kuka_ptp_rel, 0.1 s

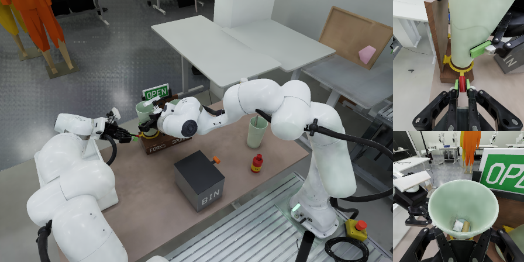R joints 50 28 -16 -95 -92 163 111, 665 76 171, 85 19 -49, 22 -97 1, 78. L joints 11 43 -21 -79 -43 104 100, 663 157 96, -22 -81 -55, -96 9 26, 18. Camera -182 337 982, 59 -38 -72, -54 -84 1

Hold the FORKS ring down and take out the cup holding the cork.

R: PTP_REL {A1 -0.03, A2 -0.31, A3 0.07, A4 -0.11, A5 0.57, A6 -0.04, A7 -0.68}
R: GRIP(37.3)
L: GRIP(0.1)
